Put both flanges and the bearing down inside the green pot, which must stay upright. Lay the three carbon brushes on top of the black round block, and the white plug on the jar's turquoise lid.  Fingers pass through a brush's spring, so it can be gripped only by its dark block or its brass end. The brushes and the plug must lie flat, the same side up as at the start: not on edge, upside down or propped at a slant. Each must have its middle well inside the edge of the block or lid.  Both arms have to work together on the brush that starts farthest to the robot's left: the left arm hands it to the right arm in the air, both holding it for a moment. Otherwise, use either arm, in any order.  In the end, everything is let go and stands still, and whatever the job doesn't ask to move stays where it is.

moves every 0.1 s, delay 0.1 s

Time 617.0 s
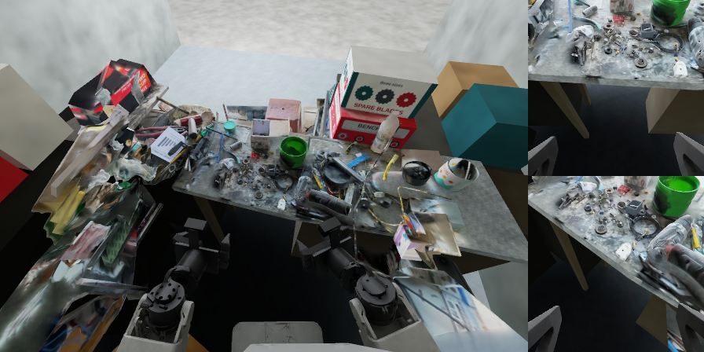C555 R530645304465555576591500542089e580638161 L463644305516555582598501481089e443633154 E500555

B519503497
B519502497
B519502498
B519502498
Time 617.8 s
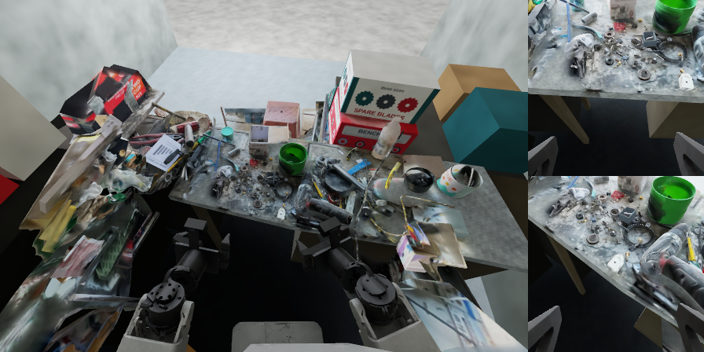C555 R532641301466555576591500541089e581635158 L465640302517555582598501480089e444630151 E500555

B519503497
B519502497
B519502498
B519502498
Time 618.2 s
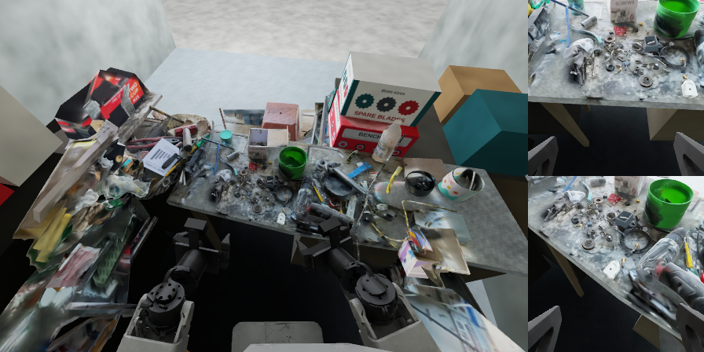C556 R530644303465555576591500542089e580638160 L463643304516555582598501480089e443633153 E500555

B519502497
B520502497
B520503497
B520503497
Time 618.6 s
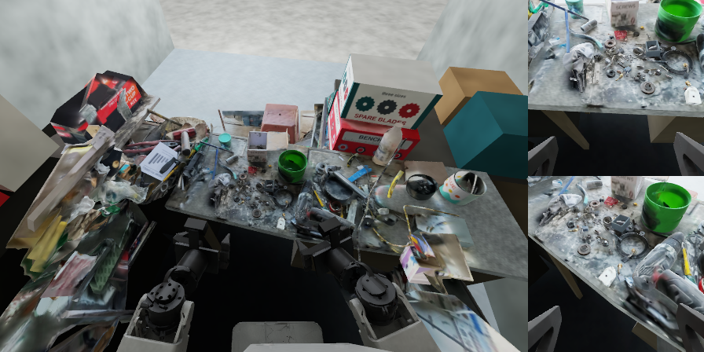C555 R531644303465555576591500542089e582637161 L464643304516555582598501481089e444632153 E500555

B520503497
B519503497
B519502498
B519502498
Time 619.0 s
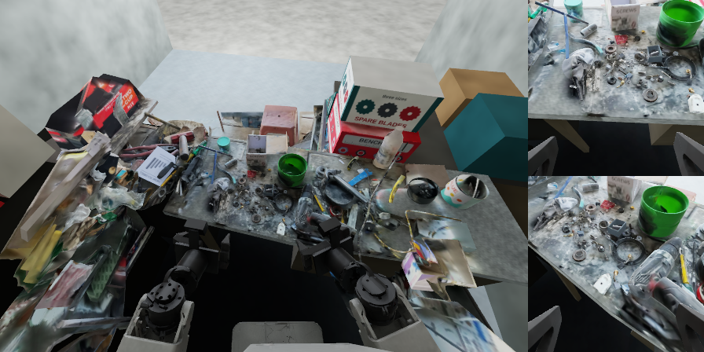C556 R530645302465555576591500542089e580638159 L463644303516555582598501480089e442633152 E500555

B519502497
B519502497
B519502497
B520502497
